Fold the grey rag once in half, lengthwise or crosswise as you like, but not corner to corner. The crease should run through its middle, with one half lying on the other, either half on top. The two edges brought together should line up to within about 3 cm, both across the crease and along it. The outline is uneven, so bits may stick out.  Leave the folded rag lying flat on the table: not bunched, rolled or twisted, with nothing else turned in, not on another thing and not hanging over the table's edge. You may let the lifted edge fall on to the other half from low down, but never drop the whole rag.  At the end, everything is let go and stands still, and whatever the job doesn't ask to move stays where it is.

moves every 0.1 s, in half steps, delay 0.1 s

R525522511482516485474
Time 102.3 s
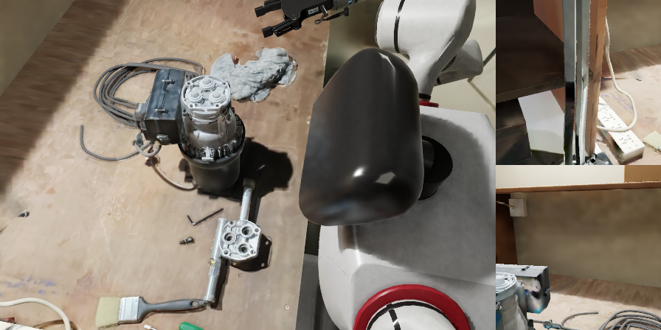C557 R511619415405526482482501598063e599623384 L466620213434557548559500581063e549613191

R551544519464532470474
R565556524460538463484
R565554524460536463500
R565554524461536461500
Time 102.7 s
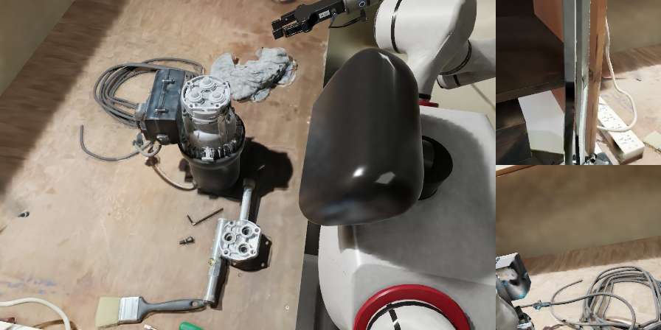C557 R522629419410544495510531594038e607617379 L466620213434557548559500581063e549613191

R563554525461536461500
R565554524462536462500
R565552524462536462500
R565552524461536461500
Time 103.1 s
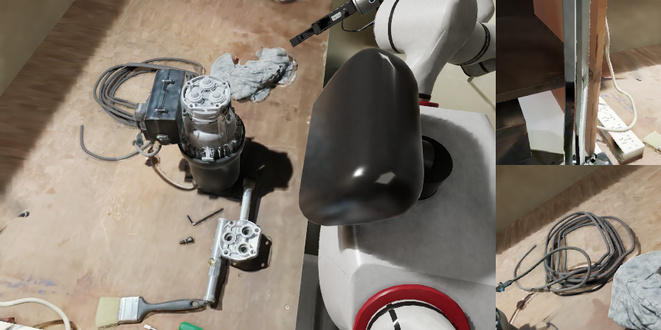C557 R533639423423564500541549577038e613609379 L466620213434557548559500581063e549613191

R565550522461534461500
R567552522460534463500
R567552522460534463500
R538528512478518478500
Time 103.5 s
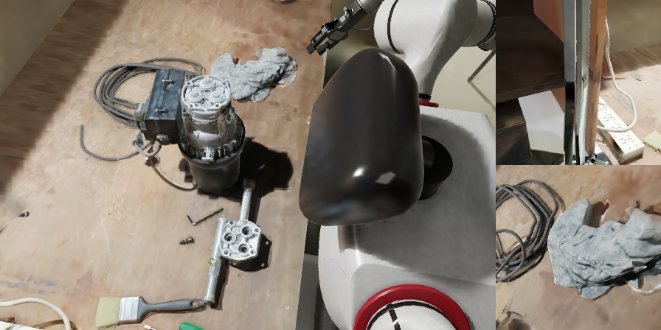C557 R547650427443582496572553545038e615599385 L466620213434557548559500581063e549613191

R508504506496502493500
hold
hold
hold
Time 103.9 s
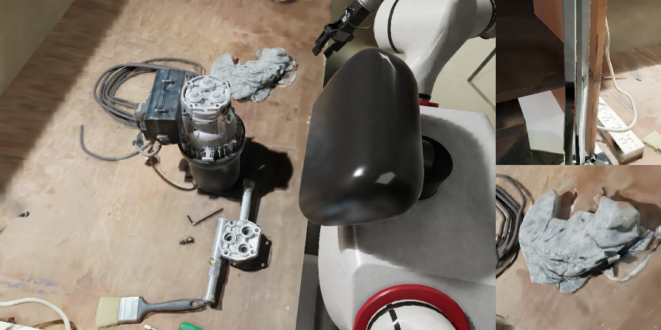C557 R550652428448585493577550539038e613597390 L466620213434557548559500581063e549613191

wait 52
R488518521501502504500
R478536541503502508500
R471544552503504508500
R471544552503506508500
R471542552503504509500
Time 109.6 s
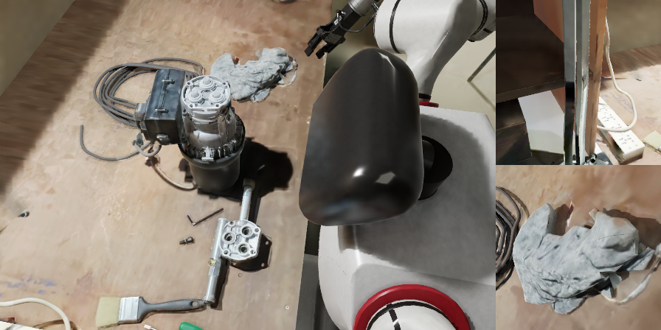C557 R546659436444583495576553538038e610601393 L466620213434557548559500581063e549613191

R471544550503504509500
R469544551503504508500
R471544550503504508500
R474538547503504508500
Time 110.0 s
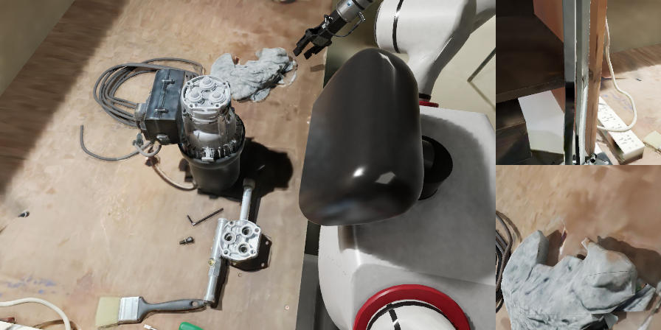C557 R540668447440580498574557537038e603606398 L466620213434557548559500581063e549613191

R481524530502504506500
R485520524501502504500
R486522526501502504500
R485520524501502504500
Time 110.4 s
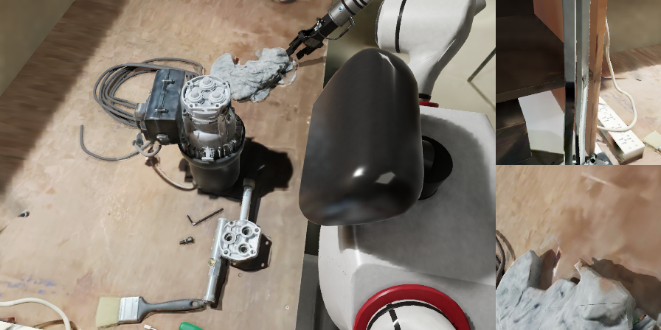C557 R537674454436577501572559536038e597608401 L466620213434557548559500581063e549613191

R488516521
R493514517501502502500
R492510513
R493508511501500502500
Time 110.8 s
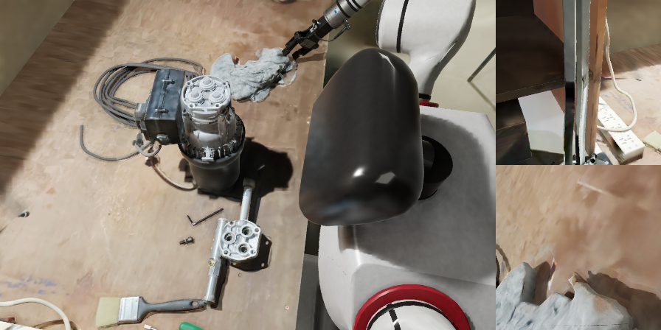C557 R535677457435576502571560536038e593609404 L466620213434557548559500581063e549613191

R496508512
R496506512501502502500
R493506511
R496506508
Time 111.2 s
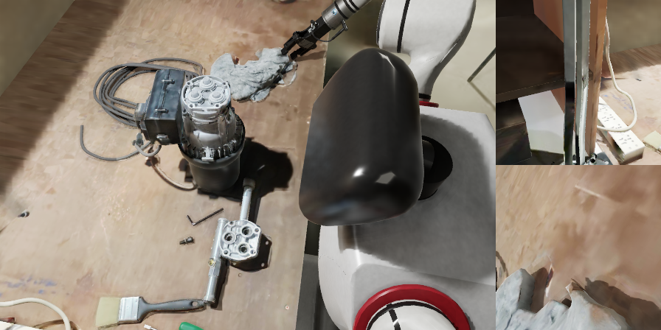C557 R534678459434575502571561535038e591609406 L466620213434557548559500581063e549613191

R498502505
hold
hold
hold
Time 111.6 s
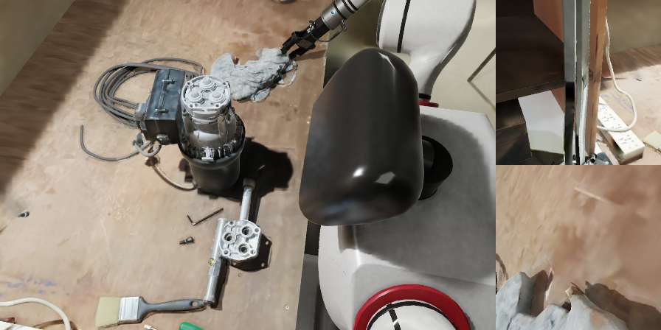C557 R533679460434575502571561535038e590609406 L466620213434557548559500581063e549613191

R501506502
R500512500
R500514500
R500514500
R500512500
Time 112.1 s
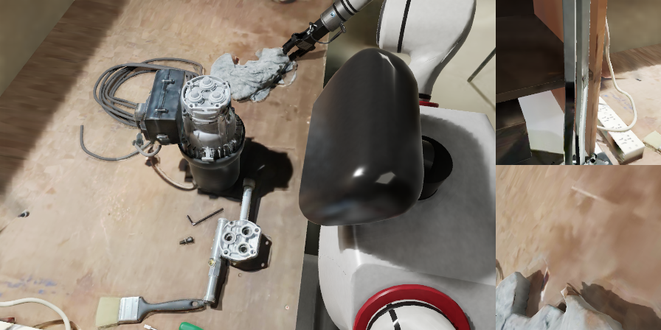C557 R533681460434575502571561536038e589609407 L466620213434557548559500581063e549613191

R499512498
R500500500
R500500500
hold
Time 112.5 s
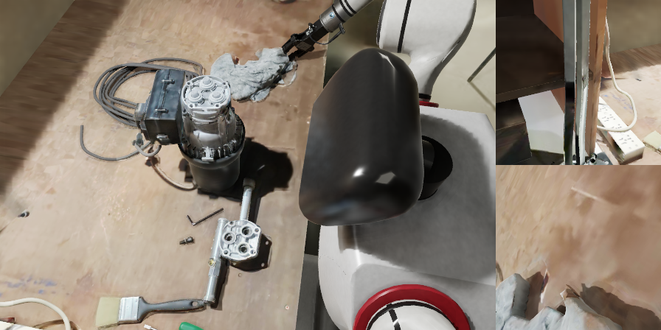C557 R533681461434575503570561535037e588609407 L466620213434557548559500581063e549613191

hold
R495502498
R490502495
R487502494
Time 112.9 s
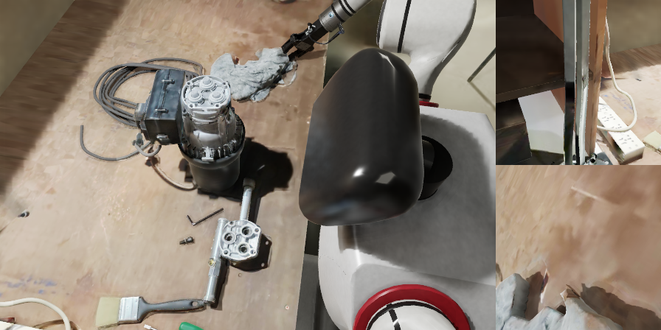C557 R532681460434575502571561535037e588609407 L466620213434557548559500581063e549613191

R489502493
R492504494
R492504494
R495502498
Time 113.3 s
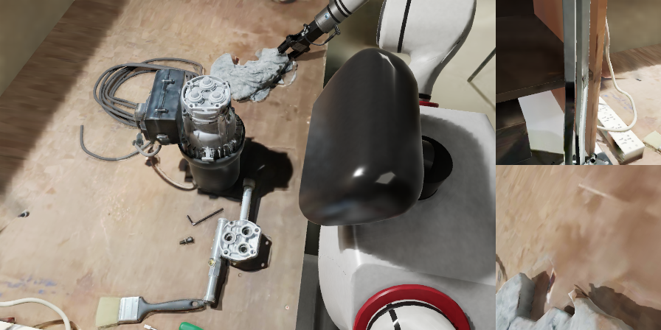C557 R529681460434575502571561536037e588611406 L466620213434557548559500581063e549613191

hold
hold
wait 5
R501506497501500502494
R501510497501500502494
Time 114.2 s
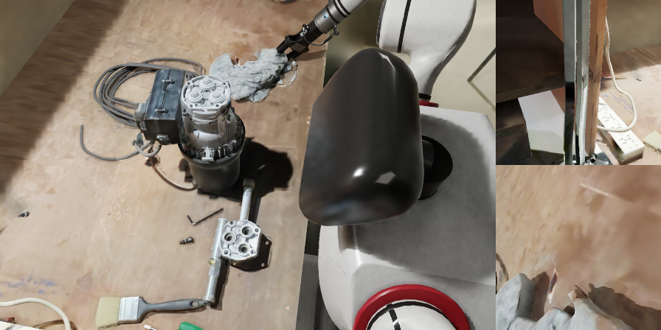C557 R529681459434575503570561536036e588611406 L466620213434557548559500581063e549613191

R501512497500500500489
R501514497499500498489
R501512496499500498489
R502508495499498498489
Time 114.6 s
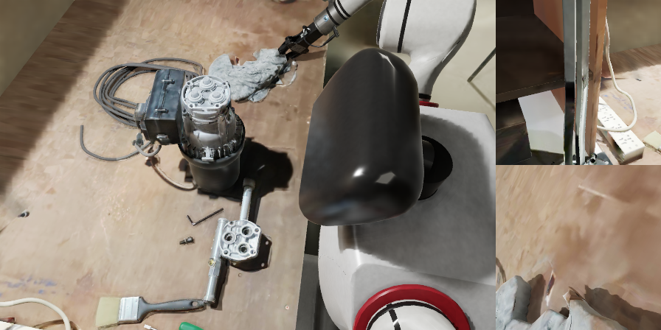C557 R529682460433574504570562536023e588612405 L466620213434557548559500581063e549613191

R502506495497498499489
R502506495497498499490
R502504495499498498494
R502504495499500498494
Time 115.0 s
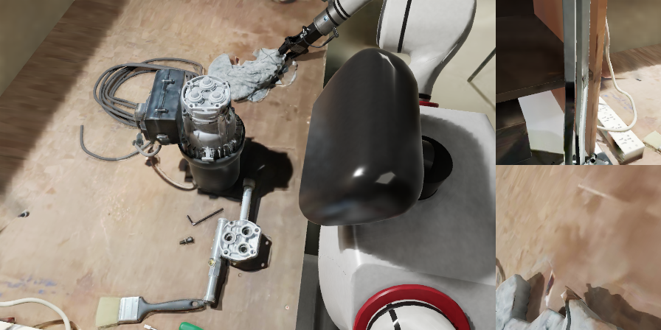C557 R529683460433574503570562536020e588611406 L466620213434557548559500581063e549613191

R502504495499500498494
R502504495500498500504
R502504495
R502504495
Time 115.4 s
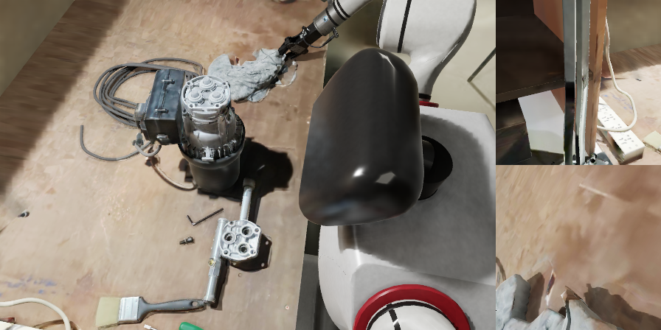C557 R529683460433574503570562536020e588612406 L466620213434557548559500581063e549613191

R505504496
R505504496
R504504494
R502504495
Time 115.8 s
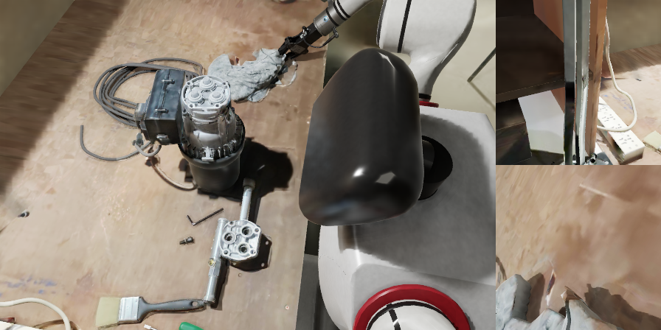C557 R529683460433574503570562536020e588612406 L466620213434557548559500581063e549613191

R503504497
R503504497
R505504496
R505504496
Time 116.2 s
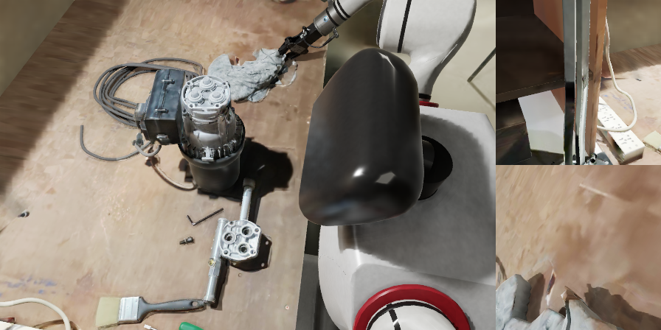C557 R529683460433574503570562536020e588611406 L466620213434557548559500581063e549613191

R503504497
R523484511506500485490
R541464528511500471490
R561456553520498466490
R571458564522496465490
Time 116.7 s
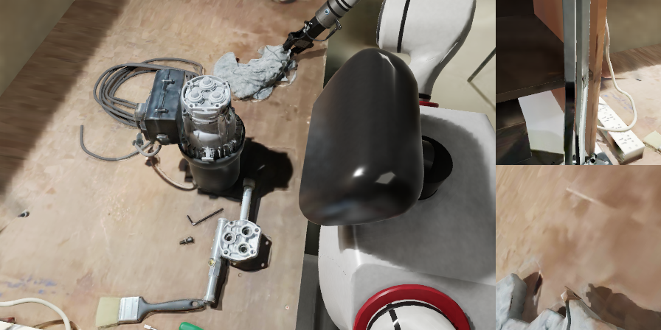C557 R534679463443582506577551538020e591608406 L466620213434557548559500581063e549613191

R568456561521498463490
R554448553521498463490
R527434535521498463490
R508426518522498461490
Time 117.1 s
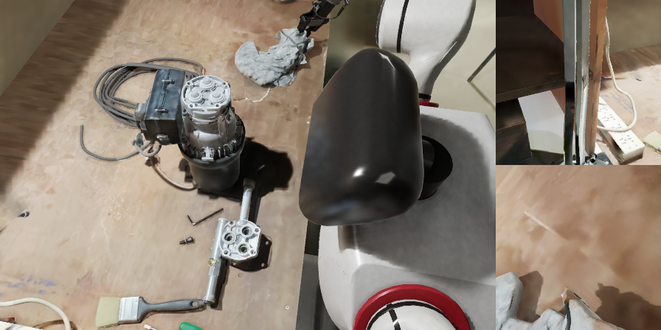C557 R547670474466592519587523543020e592598410 L466620213434557548559500581063e549613191

R475422496525494455490
R460424482525496451490
R436436473527494450490
R427450472529494448490
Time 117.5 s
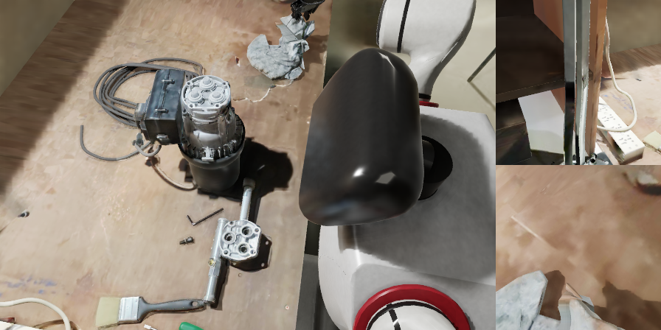C557 R542657472498594534589487543019e585588415 L466620213434557548559500581063e549613191

R417478469529492448490
R411498467527492450490
R411526463524494454490
R417544461525496455490
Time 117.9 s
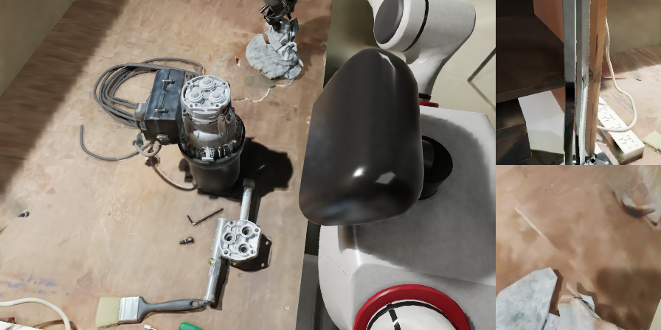C557 R529655466532580552575446538019e555590419 L466620213434557548559500581063e549613191

R432552462520496459490
R442552467517496464490
R458542476514496472490
R467536478509496478490
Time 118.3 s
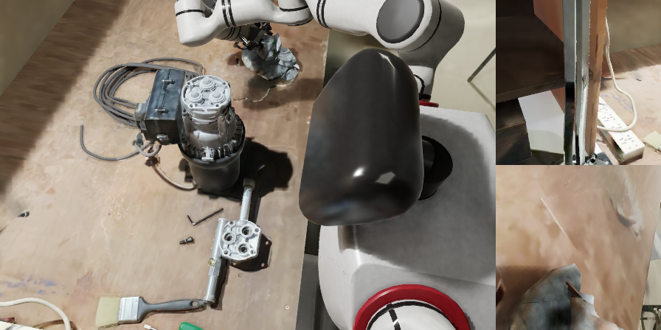C557 R518664461552558563556421527018e526601406 L466620213434557548559500581063e549613191

R478524484503498490490
R480520486
R489516491495498504490
R493514492494498502490
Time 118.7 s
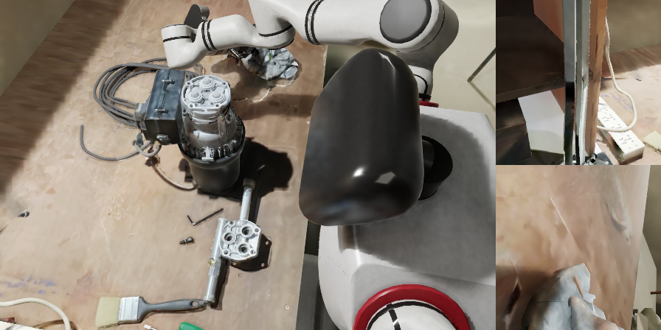C557 R516666460556551566549416523018e516605395 L466620213434557548559500581063e549613191

R493514492494498502490
R496514493
R496512493
R496512493
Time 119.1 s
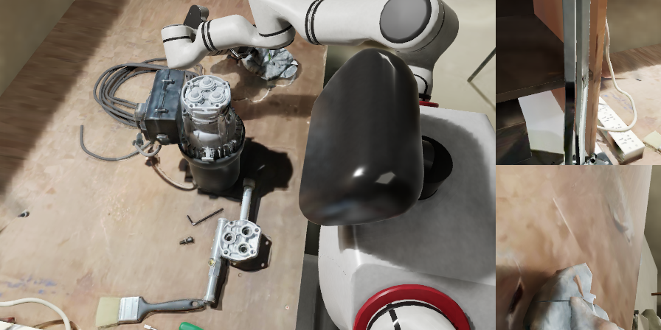C557 R515666460555551566549416524018e516605395 L466620213434557548559500581063e549613191

R496512493
R496512493
R496512493
R496512493
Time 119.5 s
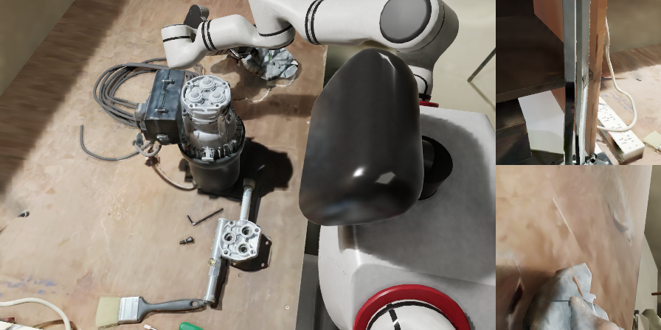C557 R515666460555551566549416524017e516605396 L466620213434557548559500581063e549613191

R485514486491500510514
R475516481487502517509
R469514479486502520506
R471504483491502516500
